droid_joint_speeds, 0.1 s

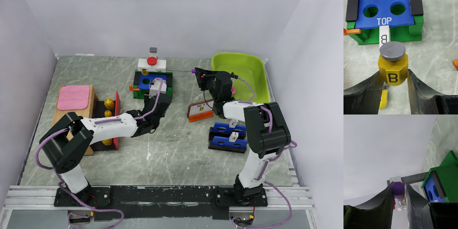R joints 15 105 52 40 3 93, 500 -149 180, 96 20 -21, -22 1 -98, 16. L joints -50 98 58 6 -40 -20, 361 34 126, 89 -7 -44, -10 -99 -6, 35. Camera -178 0 946, 51 -3 -86, -1 -100 4

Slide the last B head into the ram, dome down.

[0.00, 0.00, 0.00, 0.00, 0.00, 0.00, 0.90, 0.03, 0.30, -0.18, 1.01, -0.02, 0.38, 1.00]
